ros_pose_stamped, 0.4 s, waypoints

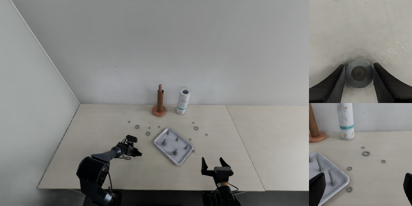R 180 -292 175, 97 -1 -24, -1 -100 -3, 100. L 287 199 20, 28 -10 -95, -32 -95 0, 36. Camera -61 43 952, 66 0 -75, 0 -100 0
right_pose: {position: {x: 0.1803, y: -0.2923, z: 0.1748}, orientation: {x: -0.787, y: 0.013, z: -0.617, w: 0.006}}
right_gripper: {position: 0.0998}
left_pose: {position: {x: 0.2870, y: 0.1986, z: 0.0198}, orientation: {x: 0.976, y: -0.160, z: 0.148, w: 0.026}}
left_gripper: {position: 0.0360}

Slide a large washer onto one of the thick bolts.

left_pose: {position: {x: 0.3383, y: 0.0501, z: 0.1085}, orientation: {x: 0.942, y: -0.292, z: 0.156, w: 0.053}}
left_gripper: {position: 0.0319}
